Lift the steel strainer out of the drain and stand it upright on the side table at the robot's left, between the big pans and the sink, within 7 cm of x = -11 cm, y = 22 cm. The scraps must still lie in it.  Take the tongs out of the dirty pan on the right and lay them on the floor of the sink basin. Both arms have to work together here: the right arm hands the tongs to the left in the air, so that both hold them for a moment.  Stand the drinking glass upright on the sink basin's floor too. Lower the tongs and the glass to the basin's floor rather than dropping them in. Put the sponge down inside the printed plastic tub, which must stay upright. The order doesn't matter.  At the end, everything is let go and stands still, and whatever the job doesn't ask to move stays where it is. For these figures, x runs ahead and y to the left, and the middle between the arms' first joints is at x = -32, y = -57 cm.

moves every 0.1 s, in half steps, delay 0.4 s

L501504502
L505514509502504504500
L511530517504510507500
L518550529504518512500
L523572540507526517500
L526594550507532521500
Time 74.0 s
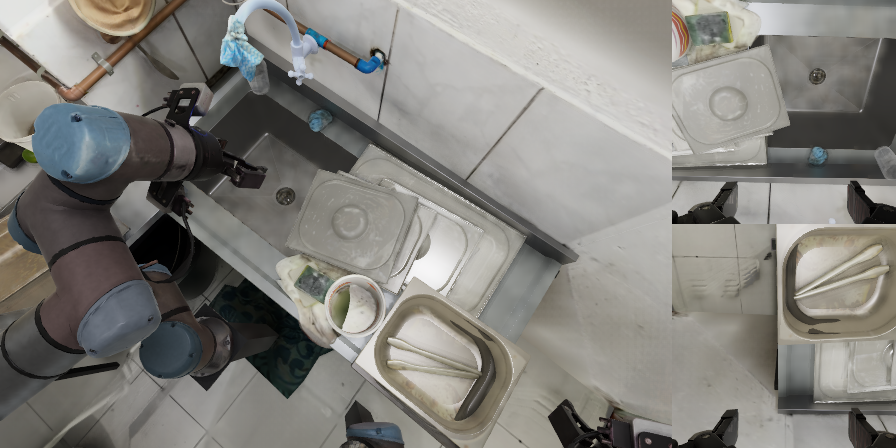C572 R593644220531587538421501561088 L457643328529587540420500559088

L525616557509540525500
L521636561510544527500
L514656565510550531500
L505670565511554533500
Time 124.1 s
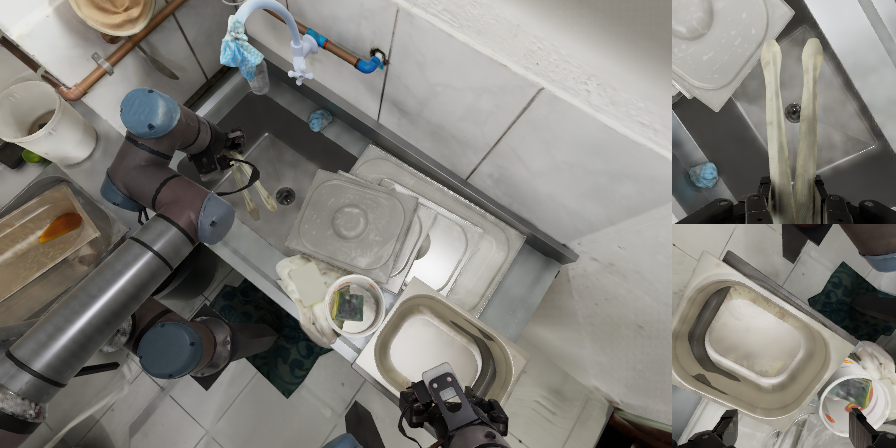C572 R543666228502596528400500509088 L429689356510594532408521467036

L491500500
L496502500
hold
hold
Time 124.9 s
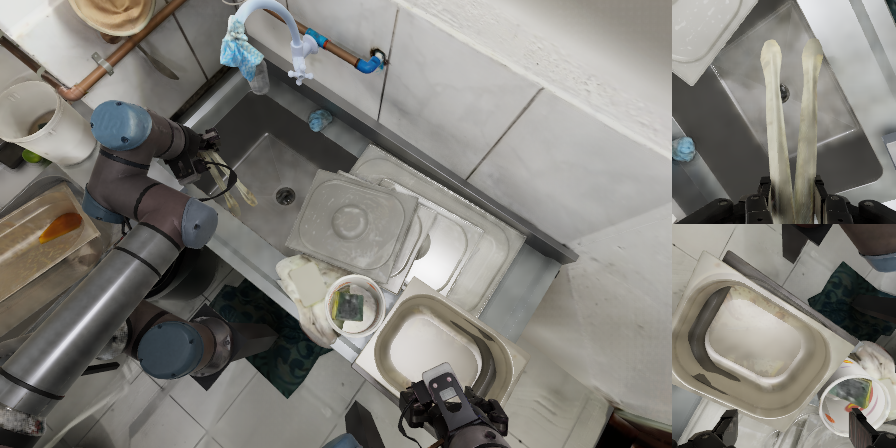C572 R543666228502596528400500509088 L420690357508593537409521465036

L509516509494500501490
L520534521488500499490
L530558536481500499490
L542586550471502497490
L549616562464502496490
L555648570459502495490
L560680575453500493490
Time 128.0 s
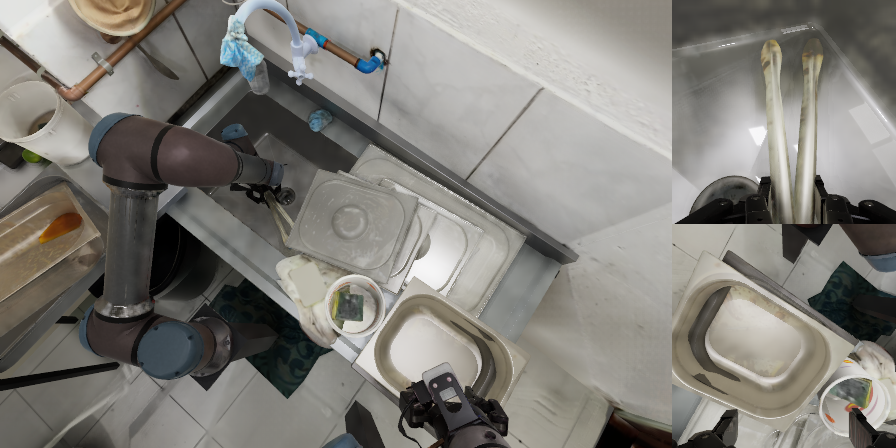C572 R543666228502596528400500509088 L438810366529583453415500447036

hold
L500510500
L500520500
L500524500
L500524500
L500518500
L500514500
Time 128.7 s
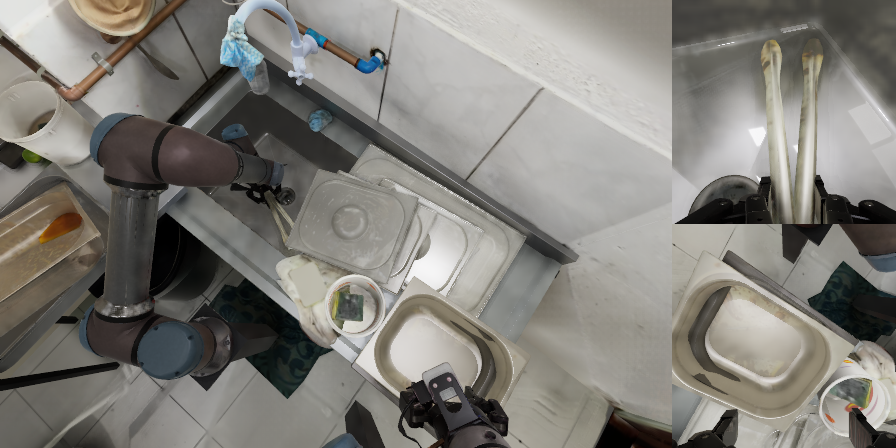C572 R543666228502596528400500509088 L438811366529583453415500447036

L500508500500498500524
L500506500500498500524
L500504500500498500524
L500502500500500500524
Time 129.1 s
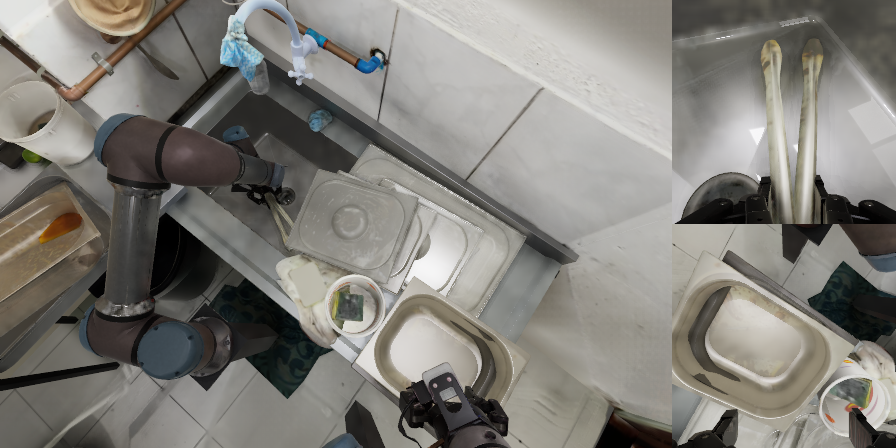C572 R543666228502596528400500509088 L438814366529583453415500447036

L500500500500500500524
L500500500500500500509
hold
hold
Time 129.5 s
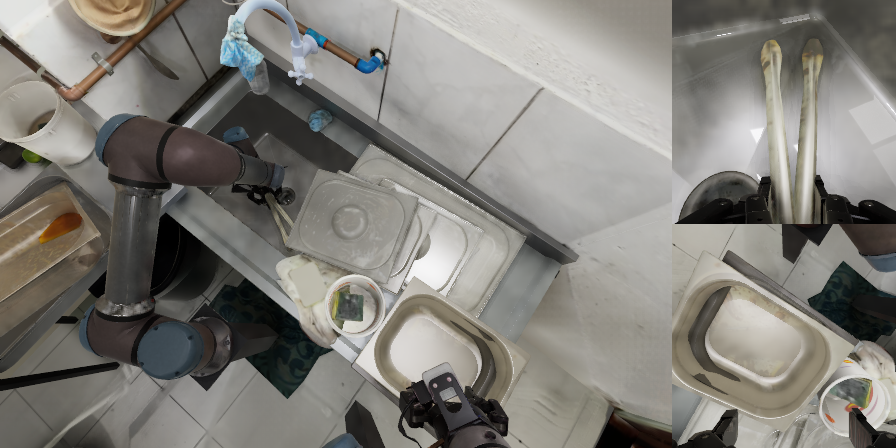C572 R543666228502596528400500509088 L438814366530583453416500446050

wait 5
L500476500500500500529
L500450500500500500529
L499412516512508505529
L498380530523514508529
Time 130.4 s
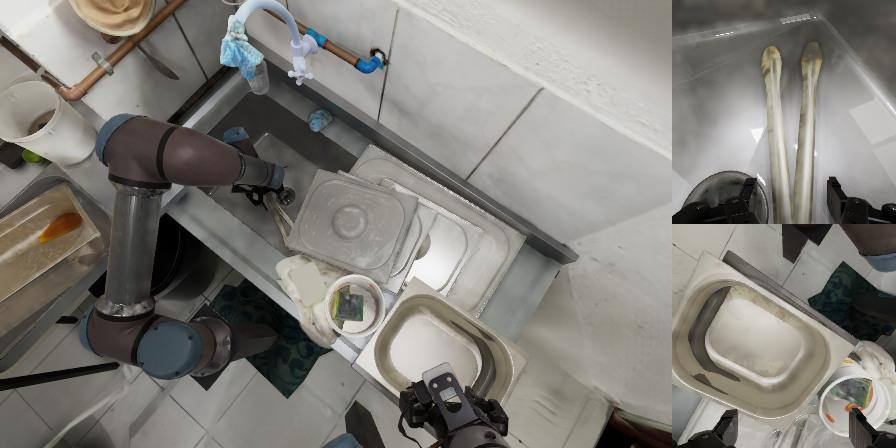C572 R543666228502596528400500509088 L438814366530583453416500446060

L497366547534522514520
L497360558543528518506
L497358567549530519500
L497360572551532520500
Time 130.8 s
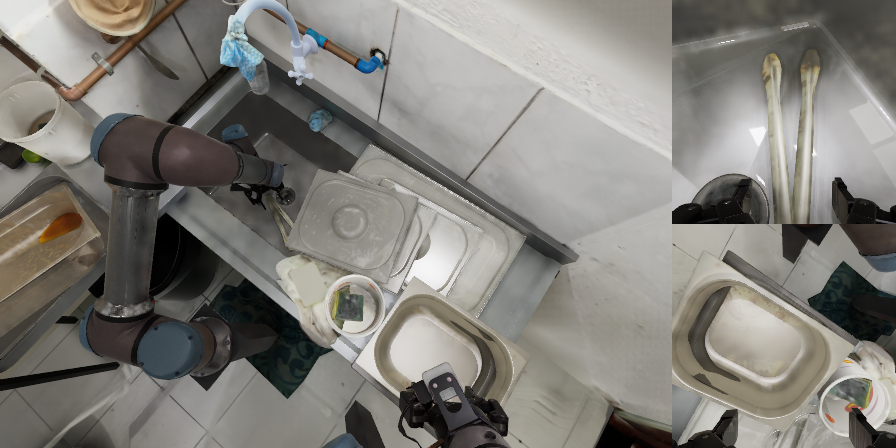C572 R543666228502596528400500509088 L438808367528584455415500447081

L498360573552532522500
L496360574554534521500
L496358574554534521500
L496358574554534521500
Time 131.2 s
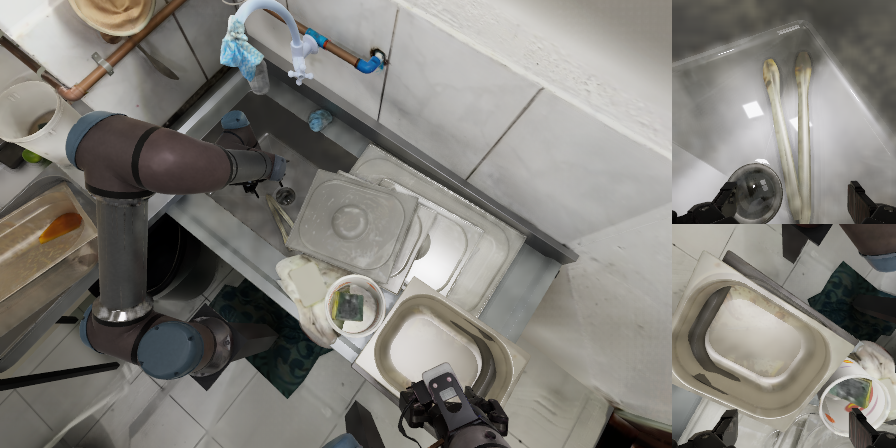C572 R543666228502596528400500509088 L438791374517593468410502458088

L498392556541526517500
L500424538529518512500
L500456521515510508500
L501476511508506502500
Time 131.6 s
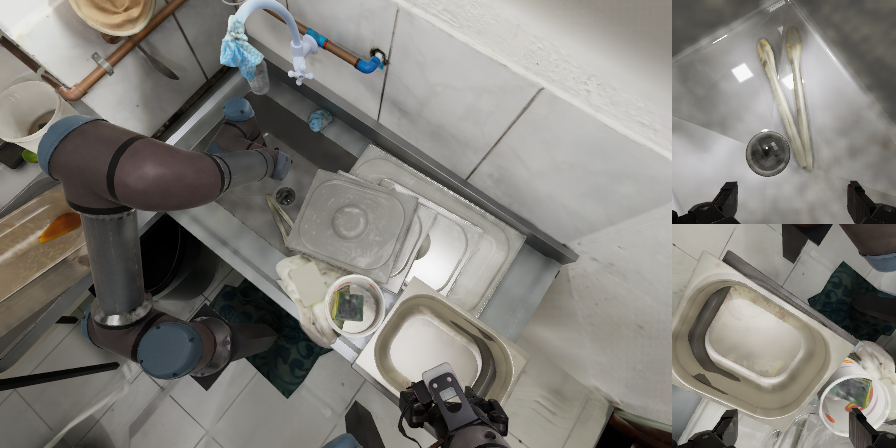C572 R543666228502596528400500509088 L437775383506599488404502471088

L500488504
L501494502
hold
hold
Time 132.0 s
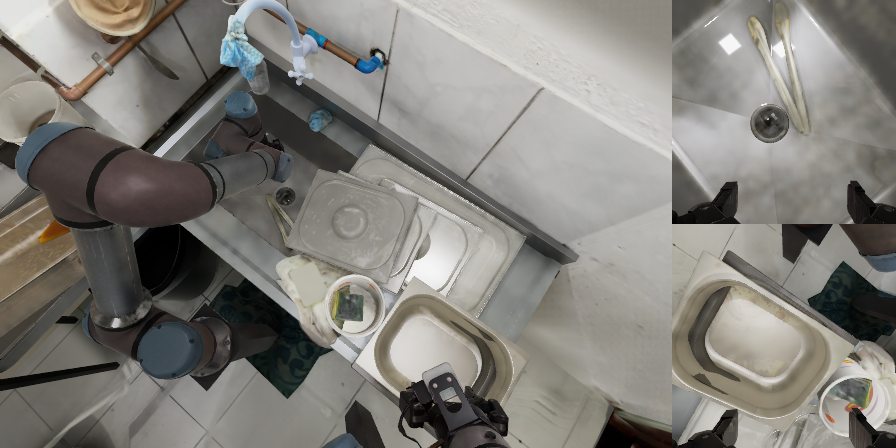C572 R543666228502596528400500509088 L437766387500600499402500478088

hold
hold
hold
L501492515504502498500
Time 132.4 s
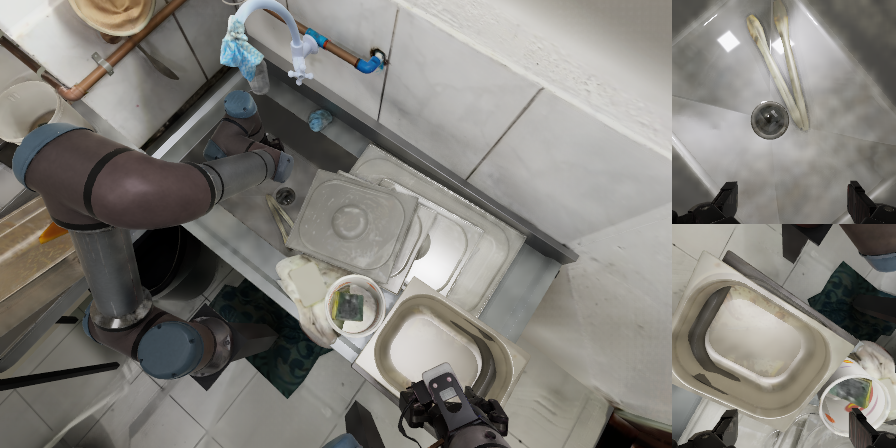C572 R543666228502596528400500509088 L437765388500600500402500479088

L503468557516512496500
L502428614532526492500
L498378675552540491500
L488330721568552491500
L487352685558544494500
L478326693564546498500
L468314684567546503500
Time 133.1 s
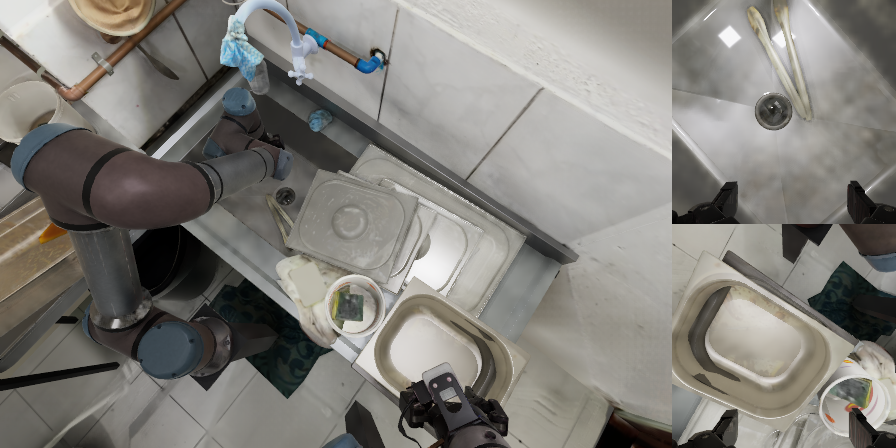C572 R543666228502596528400500509088 L438761396503600508401504486088

L471350642552534504500
L467350630551532507500
L471378599540524508500
L477412569531516506500
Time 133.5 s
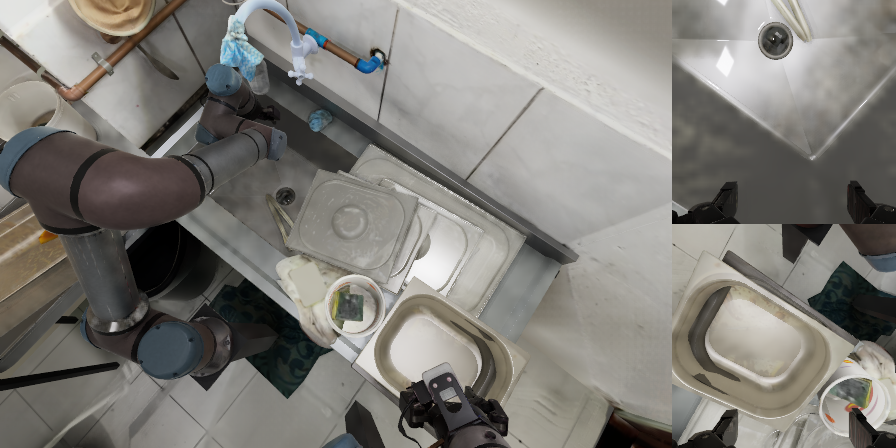C572 R543666228502596528400500509088 L436742420510594532401508508088

L485442544518510504500
L491466525511504503500
L493482513
L495490507
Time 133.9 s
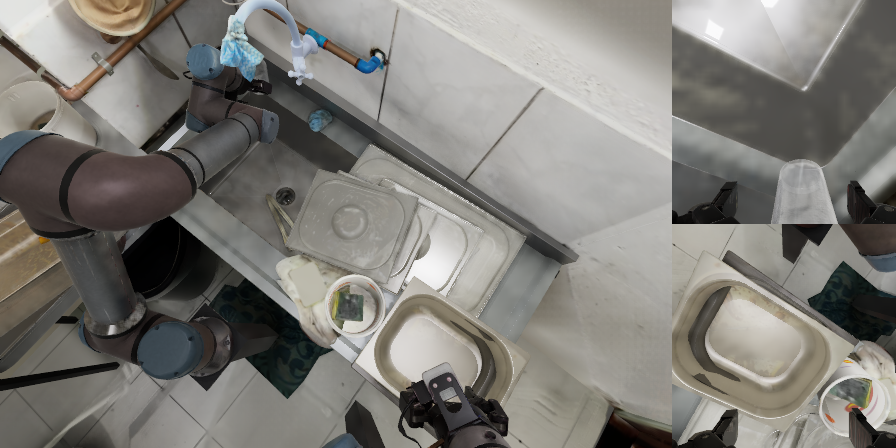C572 R543666228502596528400500509088 L433725434513586549402502522088

L497494504
L497496504
hold
hold
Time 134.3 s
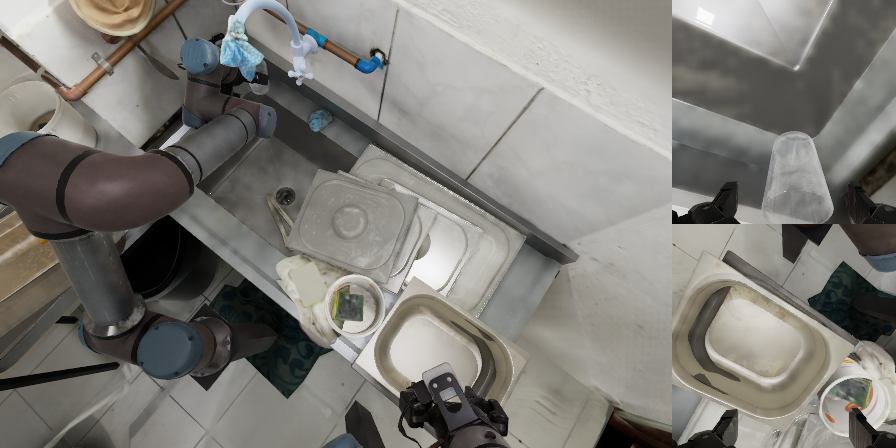C572 R543666228502596528400500509088 L432721437513584552403500524088

hold
hold
hold
L502510508497500499500
